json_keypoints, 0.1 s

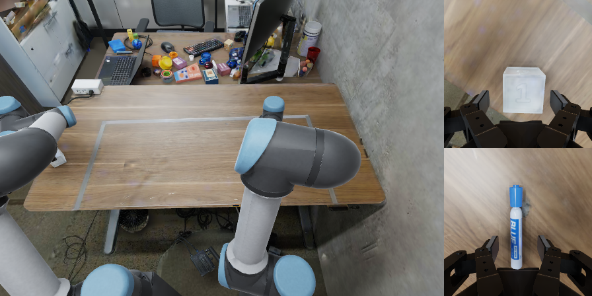R 526 -284 40, -7 -8 -99, 74 -68 0, 50. L 547 658 63, 0 0 -100, -83 -56 0, 77. Camera -96 -37 985, 57 -4 -82, -4 -100 2
{"right": {"points": [535.0, -275.0, 159.2, 500.6, -260.4, 40.0, 552.0, -307.9, 39.8]}, "left": {"points": [546.4, 657.3, 183.0, 506.7, 630.5, 62.9, 586.8, 684.7, 63.2]}}

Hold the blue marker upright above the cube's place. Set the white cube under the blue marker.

{"right": {"points": [533.8, -273.7, 143.7, 500.9, -260.4, 24.5, 549.0, -305.1, 24.3]}, "left": {"points": [545.0, 653.1, 162.9, 503.6, 627.5, 43.1, 584.8, 679.1, 42.7]}}
